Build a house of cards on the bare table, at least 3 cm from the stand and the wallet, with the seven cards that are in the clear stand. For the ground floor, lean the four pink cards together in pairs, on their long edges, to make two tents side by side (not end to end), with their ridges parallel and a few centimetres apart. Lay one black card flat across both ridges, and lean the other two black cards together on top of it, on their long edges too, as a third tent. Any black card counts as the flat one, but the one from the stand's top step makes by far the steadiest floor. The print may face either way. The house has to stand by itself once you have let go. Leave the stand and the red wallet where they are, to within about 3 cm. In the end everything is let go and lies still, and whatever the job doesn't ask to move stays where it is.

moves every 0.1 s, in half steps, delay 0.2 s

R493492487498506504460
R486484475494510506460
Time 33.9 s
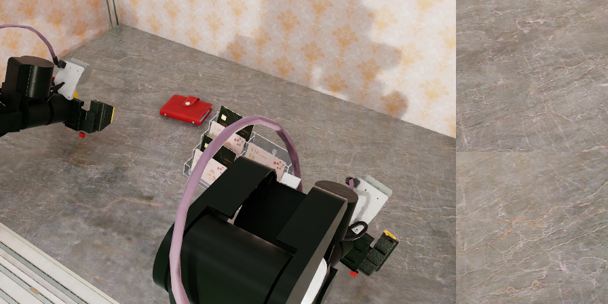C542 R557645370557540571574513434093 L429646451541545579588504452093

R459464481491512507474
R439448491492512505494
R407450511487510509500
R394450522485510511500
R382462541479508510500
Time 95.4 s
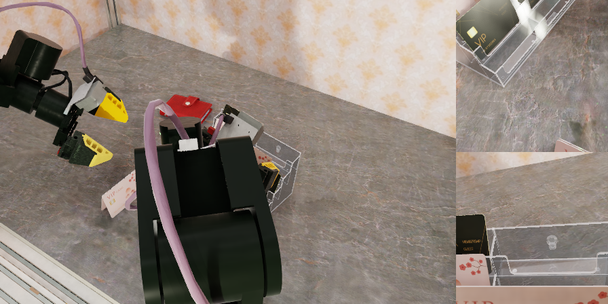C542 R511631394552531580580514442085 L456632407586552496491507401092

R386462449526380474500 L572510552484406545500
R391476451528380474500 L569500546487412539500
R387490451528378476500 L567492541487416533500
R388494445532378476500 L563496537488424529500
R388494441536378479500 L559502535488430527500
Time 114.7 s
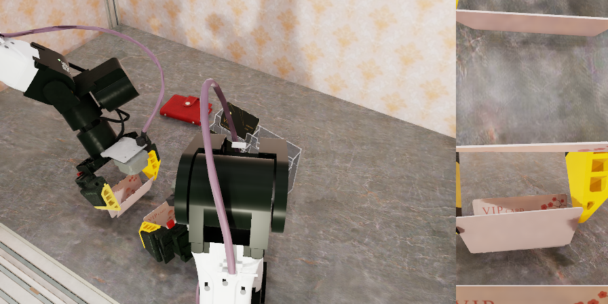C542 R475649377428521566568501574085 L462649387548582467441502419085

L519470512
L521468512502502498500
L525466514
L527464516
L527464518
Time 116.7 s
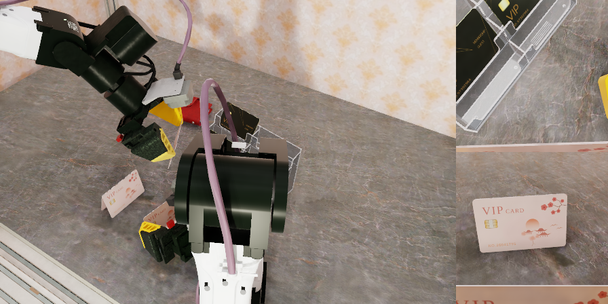C542 R475649377428521566568501574085 L481630402563578497496499400085

L545446544506432478500
L545444546508432477500
L546442548508432477500
L544442548510434477500
L543440545512434477500
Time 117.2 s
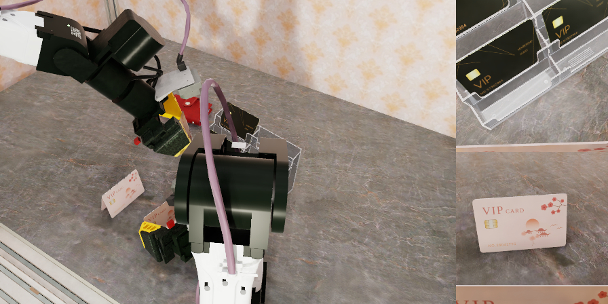C542 R475649377428521566568501574085 L484628406562577518530499405085

L543438543512436477500
L539440541512438479500
L537444539512446481500
L533448535511452483500
L530450530511462483500
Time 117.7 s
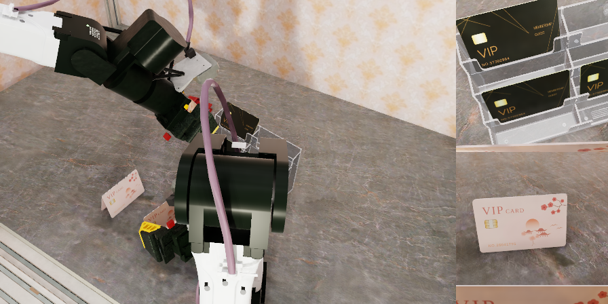C542 R475649377428521566568501574085 L491624411557573539557499418085

L528454526511468483500
L525466520509474485500
L523476516509480489500
L519486512509484493500
L515492507508488495500
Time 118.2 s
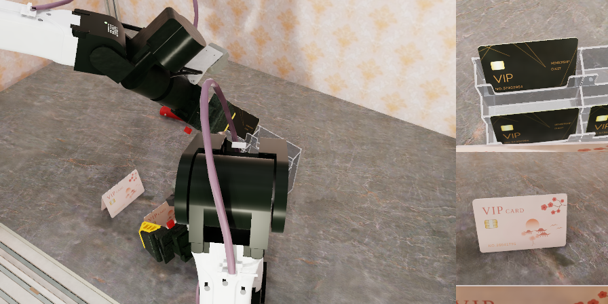C542 R475649377428521566568501574085 L495622414552570548569498428085

L513490507508490495500
L513486507509490493500
L513484507509490493500
L513484507509490493500
L513480507509490491500
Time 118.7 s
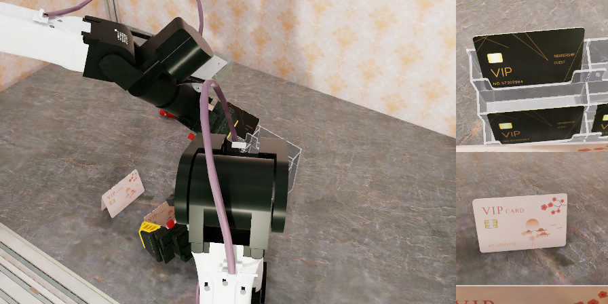C542 R475649377428521566568501574085 L496626414549572549570500429085

L513476507509490491500
L511474507509490491500
L511474507509490491500
L511472507509490491500
L511474509509492491500
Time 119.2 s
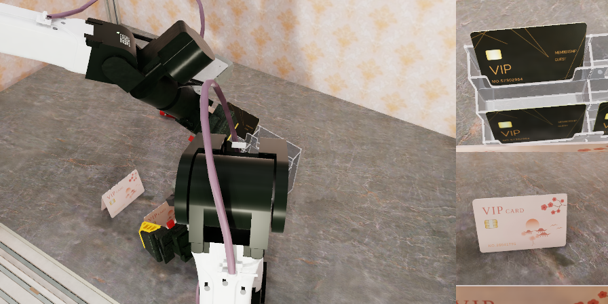C542 R475649377428521566568501574085 L496627414549572549570501429085

L511478509507494490500
L507484509505496492500
L508486507502498494500
L508490503
L506492502
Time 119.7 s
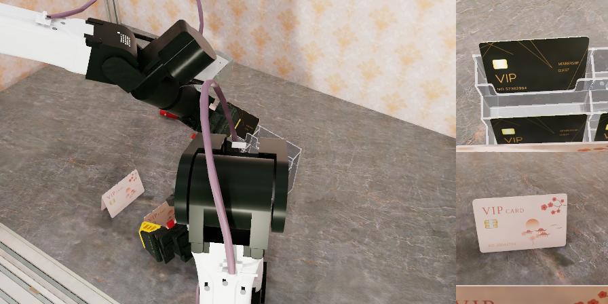C542 R475649377428521566568501574085 L496625415548570553573502432085

L504498500
hold
hold
hold
L502502502494502504500
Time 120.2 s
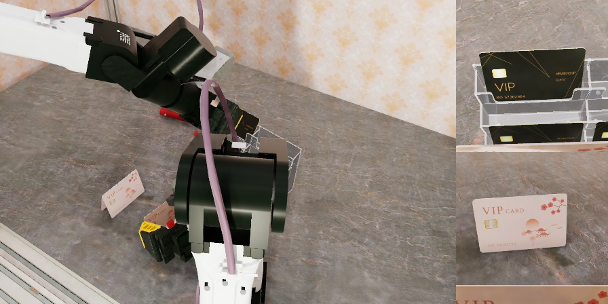C542 R475649377428521566568501574085 L497624415549568554573501432085

L504502506487502507500
L511510513481504511500
L509526519475504516500
L506540527473502518500
L506548527470502520500
L502552520475502518500
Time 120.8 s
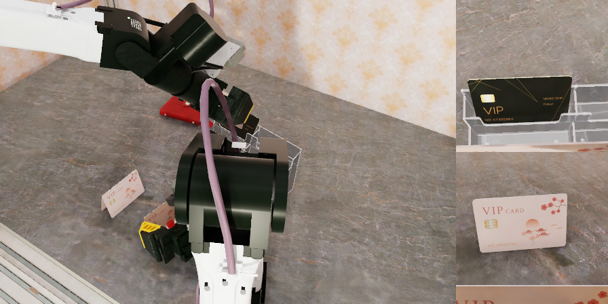C542 R475649377428521566568501574085 L503621418551570550573496432085

L499552514479502516500
L490552505485502515500
L488546499489502513500
L486538495491502511500
L486534495491502511500
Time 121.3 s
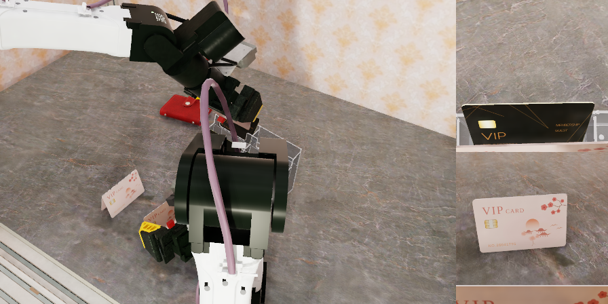C542 R475649377428521566568501574085 L506628424546577545574495433085

L486530495491502511500
L486526495491502509500
L486522495491502509500
L486518495491502507500
L486516495491502507500
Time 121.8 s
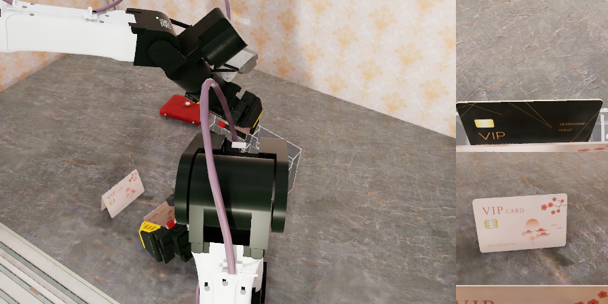C542 R475649377428521566568501574085 L506630424545578544574496433085

L486518495491502507500
L486516495493500508500
L490512497496500506500
L494508498
L496504500
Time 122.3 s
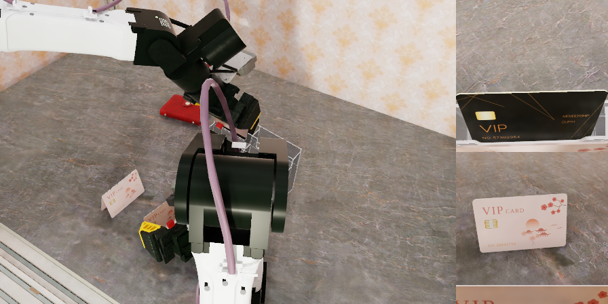C542 R475649377428521566568501574085 L505632424543580542574496433085

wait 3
L502508500
L504516500500500502500
L502528500500500506500
L502538500497500508500
L502530500
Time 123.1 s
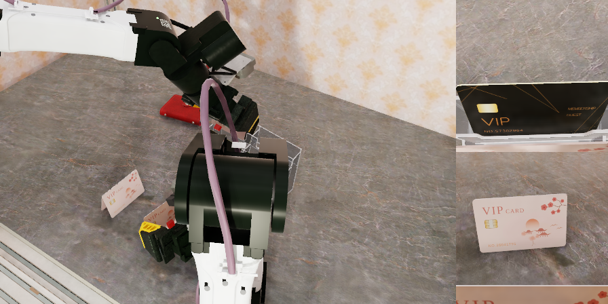C542 R475649377428521566568501574085 L504633423541581541574496433085

L500520496
L500512494500502502500
L501512492
L501514490
L499520490500502504500
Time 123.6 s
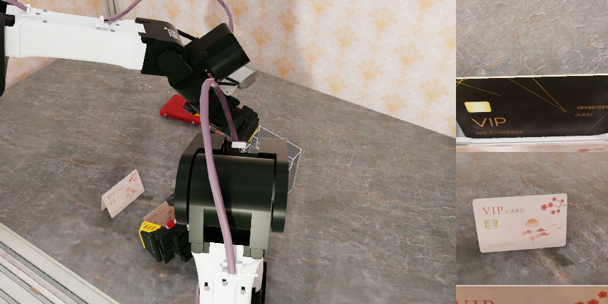C542 R475649377428521566568501574085 L504638423539583540574498433085

L499526490500502506500
L497530488500502506500
L497526490500502506500
L497520490
L497516492
L497516492
L497516492
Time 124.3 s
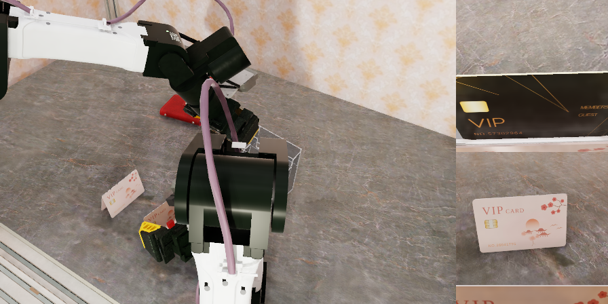C542 R475649377428521566568501574085 L504640423538584540574499433085

L497516490
L497518492
L496514496
L500508496
L502502496
L504498498
L504498498
L502496502
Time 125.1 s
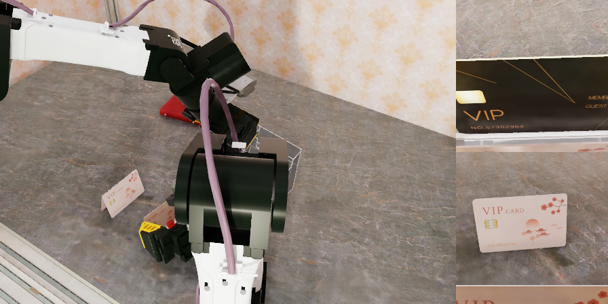C542 R475649377428521566568501574085 L503643423536585539574500433085

L504496502
L502496502
L502496502
L502496502
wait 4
L500498502500500500508
L500498502500500500508
L500498502500500500506
hold
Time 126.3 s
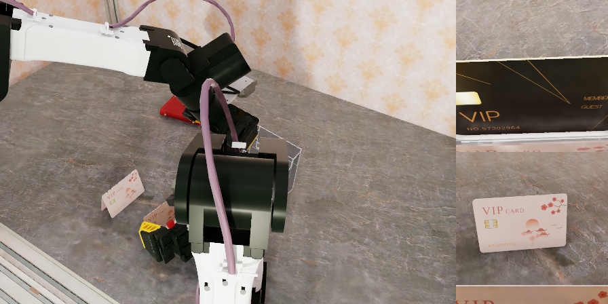C542 R475649377428521566568501574085 L503642422536585539574500432089

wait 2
L496476498500500496500
L492454495503498492500
L487444491503498492500
L481436484503498492500
L478448478500500496500
L476464474500500500500
L477472480
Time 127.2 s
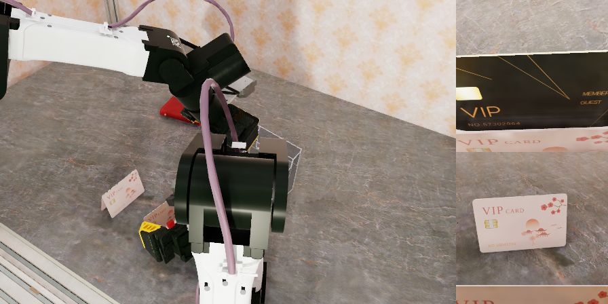C542 R475649377428521566568501574085 L503642422536584540574500432092

L477476486
L479470492
L480468494
L480468494
L480468494
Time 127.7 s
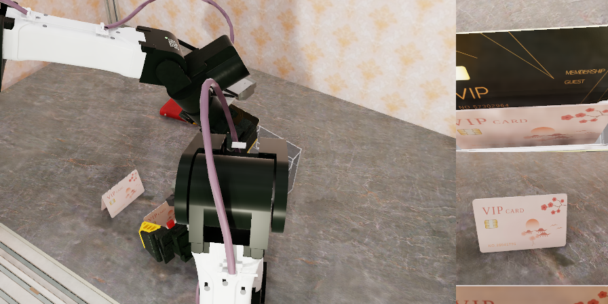C542 R475649377428521566568501574085 L502641419536585539573501432092

L484468495
L490472497
L496486498
hold
L500510498
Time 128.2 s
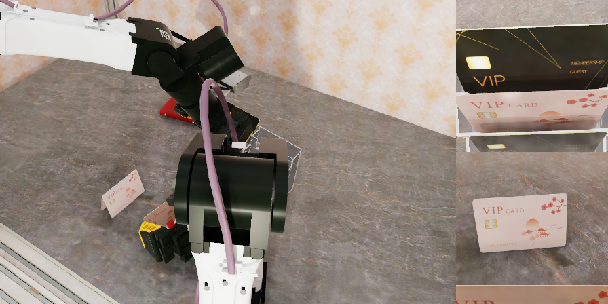C542 R475649377428521566568501574085 L500637419537584540574500433092

L500510500
L500508500
L500508500
L500508500
L502508500
L502506500
L502506500
L502504500
L502506500
L502504500
L502504500
L502504500
L502504500
L502504500
L498498502494502504500
L494490502489504509500
L500486506487504509500
L509488509485504507500
L509504517487502507500
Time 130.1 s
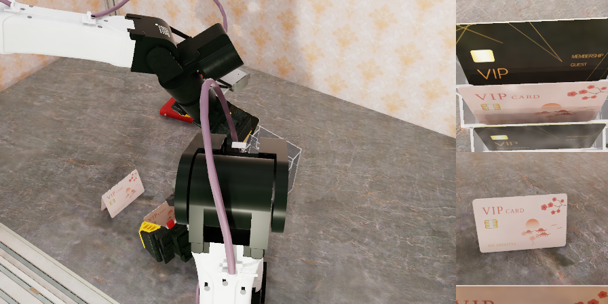C542 R475649377428521566568501574085 L500635418535585539574500432092

L506518523489500507500
L501522516491502507500
L499516508494502506500
L500508504494504502500
L502502502496504500500
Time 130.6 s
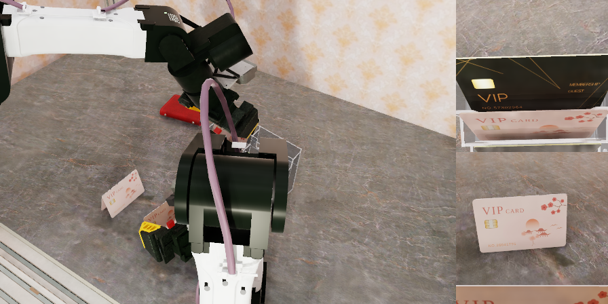C542 R475649377428521566568501574085 L502635421533587536574499433092

hold
L502500504
L502500504
L502500504
hold
